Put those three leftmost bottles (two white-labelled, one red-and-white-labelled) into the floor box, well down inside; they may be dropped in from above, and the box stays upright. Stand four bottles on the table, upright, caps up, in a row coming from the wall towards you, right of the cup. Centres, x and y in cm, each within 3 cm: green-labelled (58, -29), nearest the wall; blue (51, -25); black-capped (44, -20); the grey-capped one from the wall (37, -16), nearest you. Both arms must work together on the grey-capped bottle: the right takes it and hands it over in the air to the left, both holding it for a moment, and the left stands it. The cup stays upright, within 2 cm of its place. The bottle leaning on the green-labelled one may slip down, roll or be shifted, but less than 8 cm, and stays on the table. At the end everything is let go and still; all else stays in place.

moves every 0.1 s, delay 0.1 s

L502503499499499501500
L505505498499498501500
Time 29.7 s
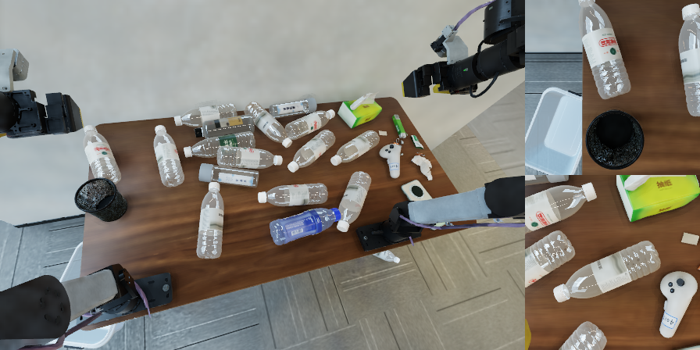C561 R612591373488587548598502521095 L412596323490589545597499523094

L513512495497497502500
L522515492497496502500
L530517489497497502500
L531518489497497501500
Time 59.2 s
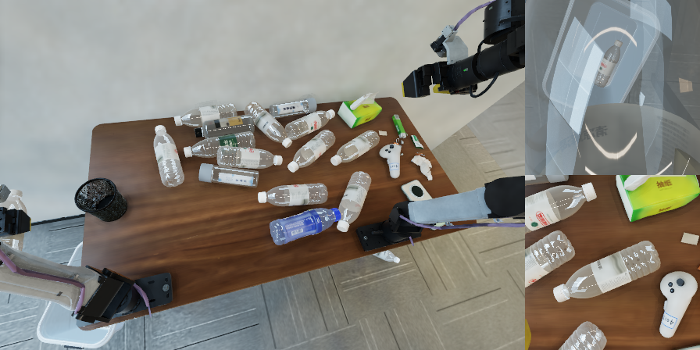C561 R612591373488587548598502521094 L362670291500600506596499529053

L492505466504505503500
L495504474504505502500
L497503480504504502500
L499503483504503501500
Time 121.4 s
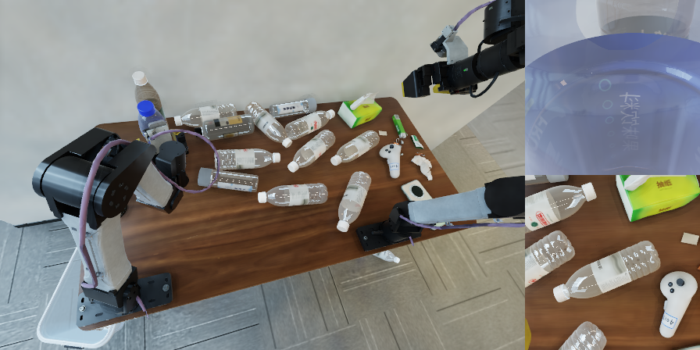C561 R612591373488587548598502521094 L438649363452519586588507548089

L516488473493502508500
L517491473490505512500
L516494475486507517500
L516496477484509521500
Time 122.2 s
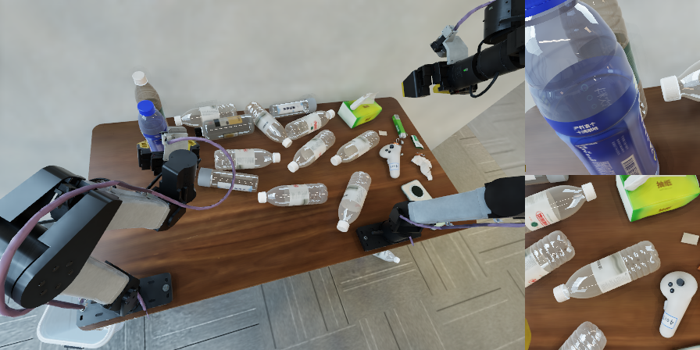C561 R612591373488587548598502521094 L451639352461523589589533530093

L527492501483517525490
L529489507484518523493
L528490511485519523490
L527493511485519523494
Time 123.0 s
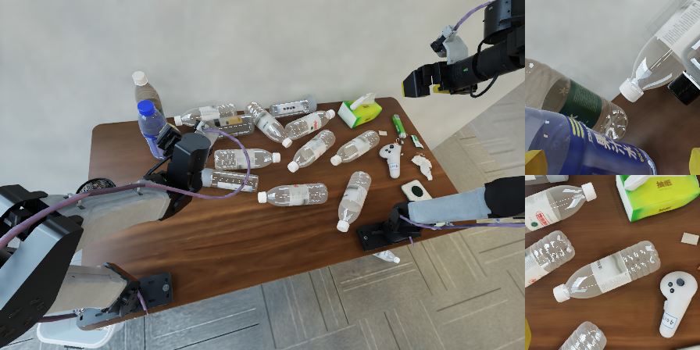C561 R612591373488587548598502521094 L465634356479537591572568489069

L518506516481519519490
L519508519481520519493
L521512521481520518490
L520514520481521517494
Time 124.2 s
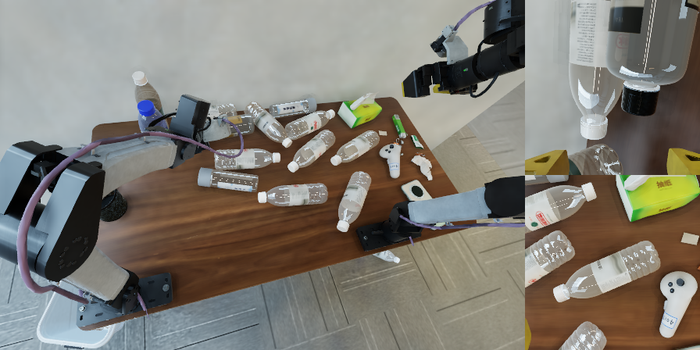C561 R612591373488587548598502521094 L470645369497568573529571436049

L497515503495506504500
L498514503495505504500
L499513502496504503500
L500512502496504503500
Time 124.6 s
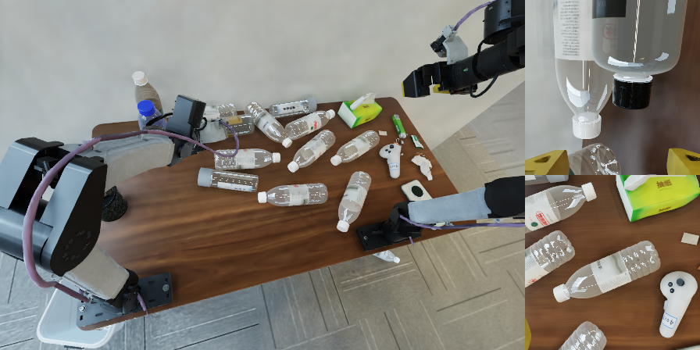C561 R612591373488587548598502521094 L468648369497571570525569432049

L499511502497504503500
L498513502496504503500
L498513501496503503500
L500512501497503502500
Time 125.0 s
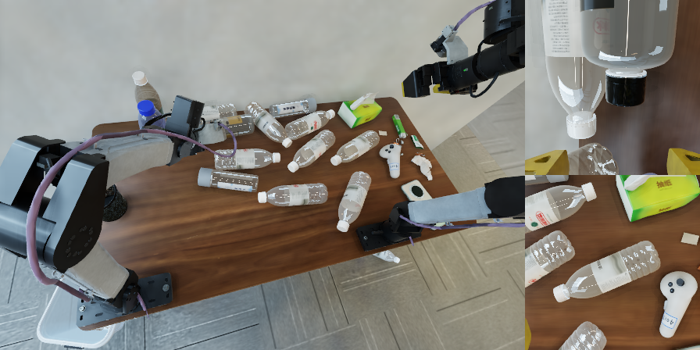C561 R612591373488587548598502521094 L467650369497572569523568430049

L502509501498503501500
L502508501498502501500
L502508501498502501500
L502508501498502501500
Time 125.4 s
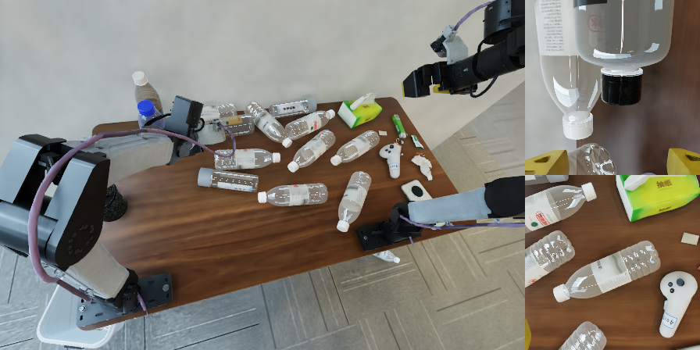C561 R612591373488587548598502521094 L467651369497573568522567429049

L502506501
L501502502
L501499502
L501497502
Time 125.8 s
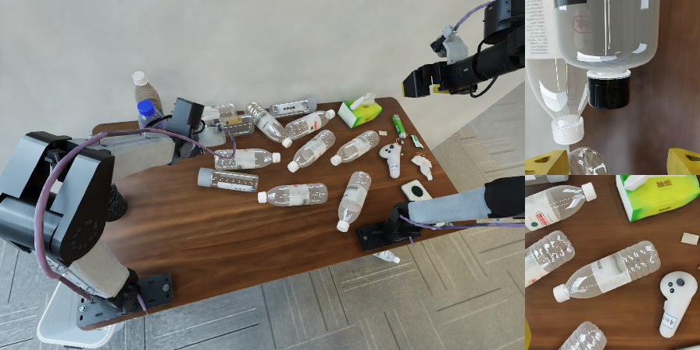C561 R612591373488587548598502521094 L467653368497574567520566428049

L501498502
L501497502
L500498502
hold
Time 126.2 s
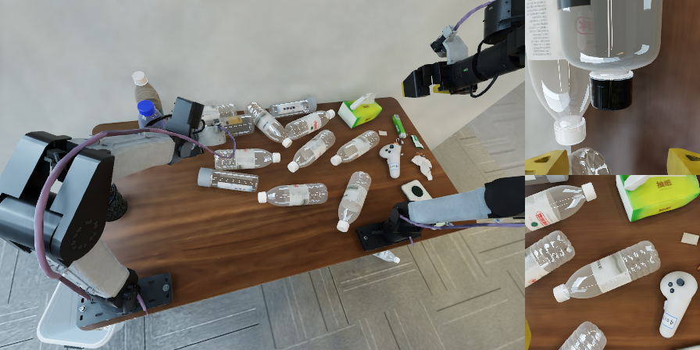C561 R612591373488587548598502521094 L467653369498574567520566428049

hold
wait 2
L500501508504498502500
L499502515507495504500
L502510519507496505500
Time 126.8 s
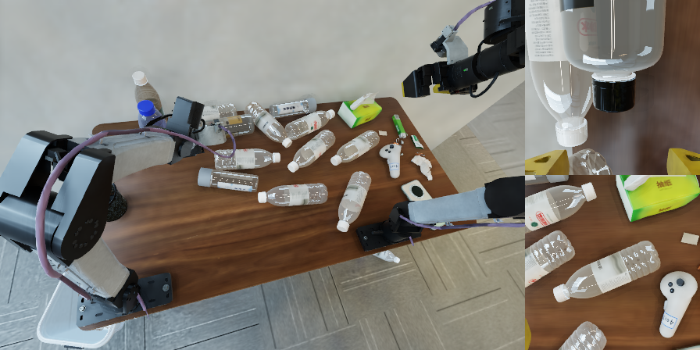C561 R612591373488587548598502521094 L467653370497574568520567428049

L505514520506497505500
L506512518505498504500
L505508517504499502500
L502505516504499502500
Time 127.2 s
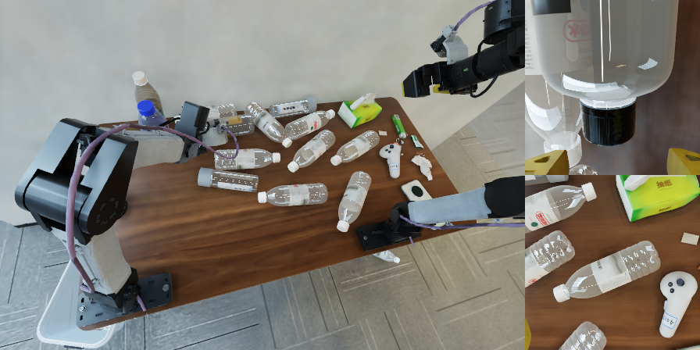C561 R612591373488587548598502521094 L467660375492572569519569430049

L500504515503499501500
L499505513
L498507510
L497507509
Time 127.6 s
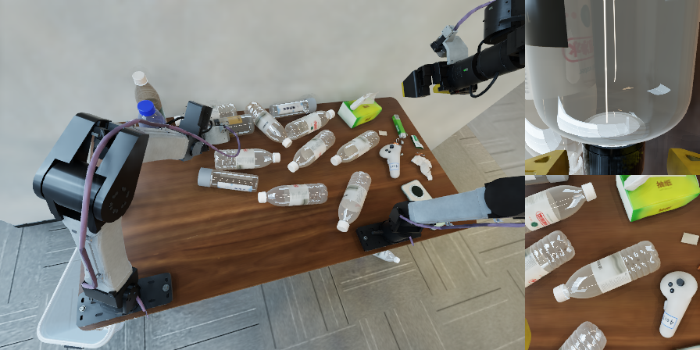C561 R612591373488587548598502521094 L468663379492571570519570431049

L497506508
L498504507
L498502506
L499500505501499501494
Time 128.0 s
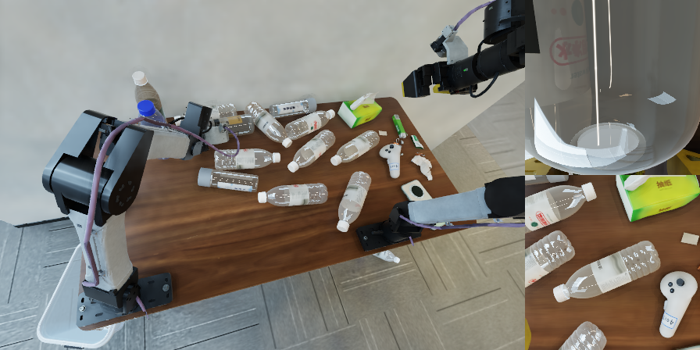C561 R612591373488587548598502521094 L467665380492571570519570431049

L499499504501499501494
L500499502501499501491
L499501500500499501494
L499501499
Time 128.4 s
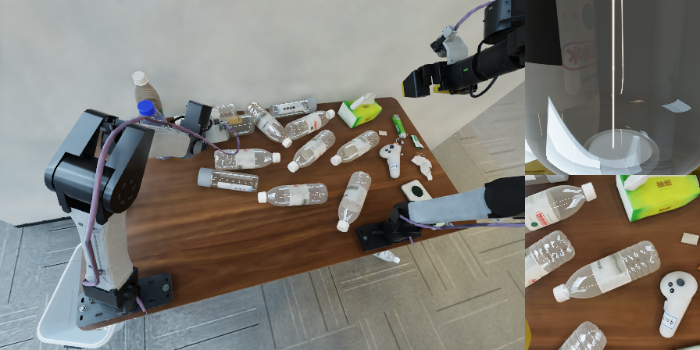C561 R612591373488587548598502521094 L468665382492571570519570432039

L499501499
L499501499
hold
L499501499500500501494
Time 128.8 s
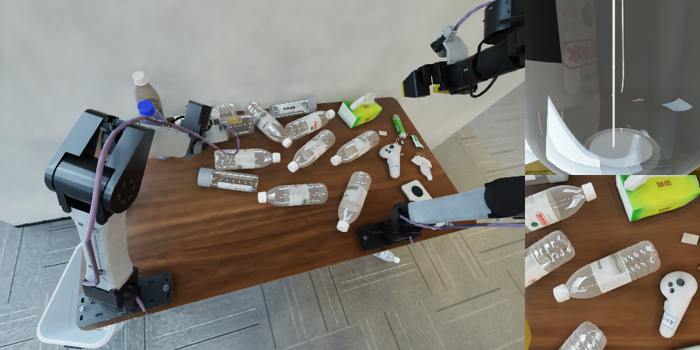C561 R612591373488587548598502521094 L467665382491571570519571432038

L499501499500500500494
L500501499500500500488
L500501499500500500490
L500501499500500500491
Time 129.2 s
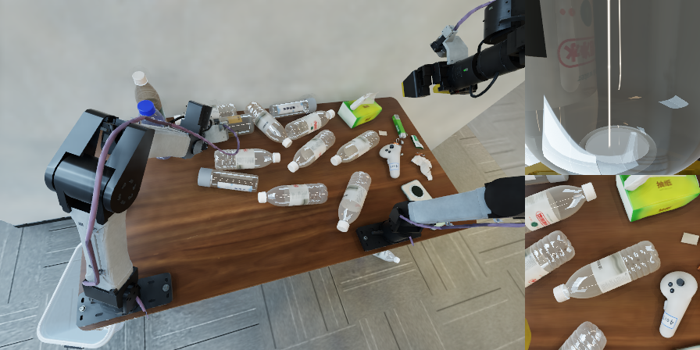C561 R612591373488587548598502521094 L467665382491571570519571432031

L499501499500500500494
L500501499500500500494
L498499495499500501504
L496497491498500501500
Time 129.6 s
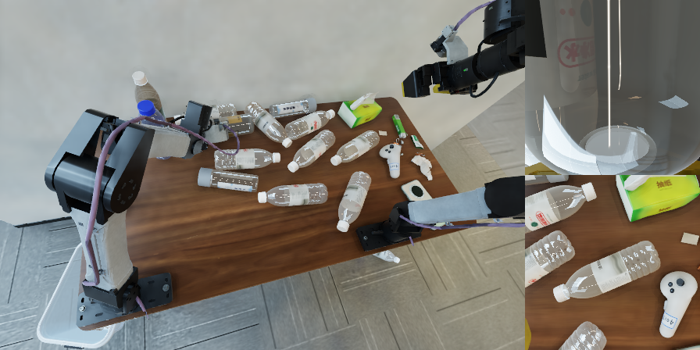C561 R612591373488587548598502521094 L467665382491571570519571432031

L491491481495499504500
L485485471492499507500
L485474468493499510500
L486465470495500511500
L491458475498500510500
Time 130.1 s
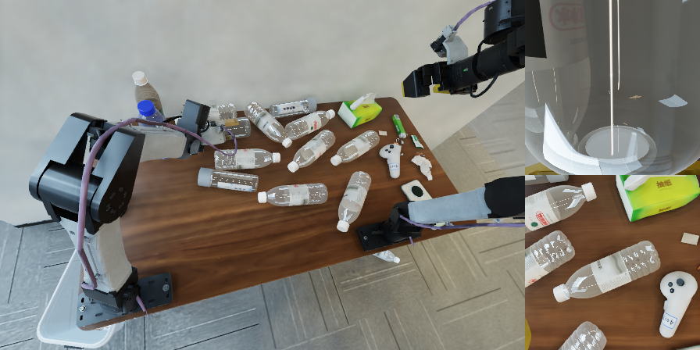C561 R612591373488587548598502521094 L464661376486573566516568428031

L495455477499501509500
L498460481500502507500
L498466485500501506500
L498476491500501504500
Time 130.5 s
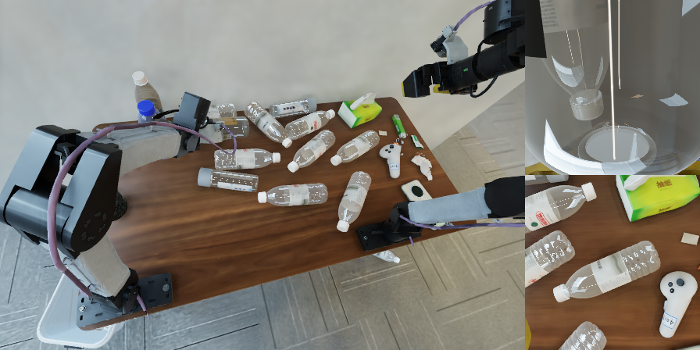C561 R612591373488587548598502521094 L462651371480573566510568428031

L500482495
L501483499
L502481501503500500500
L503480502504500499500
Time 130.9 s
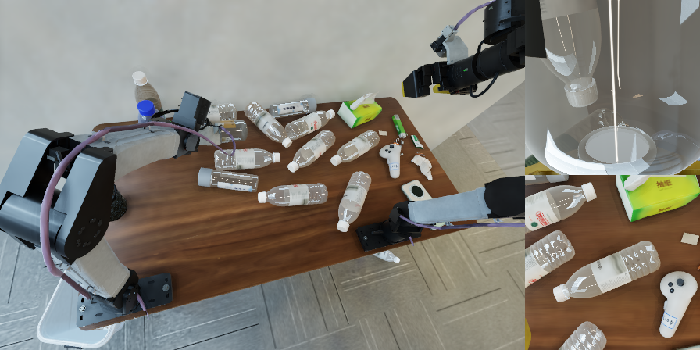C561 R612591373488587548598502521094 L461650368478574563507566425031

L503480503505501499500
L503482502504501498500
L502487502503500499500
L502494501
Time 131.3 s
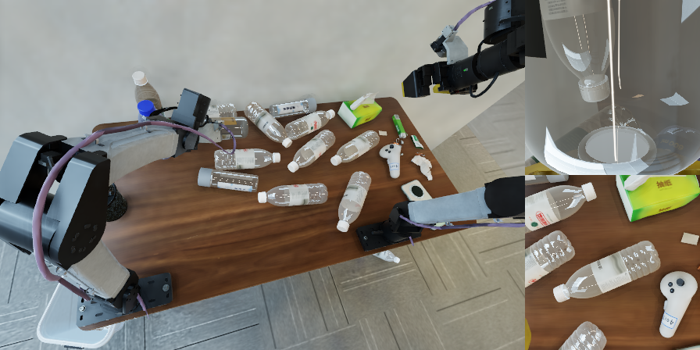C561 R612591373488587548598502521094 L461646369478572566507568427031

hold
L500504498
L499504499
L499503499
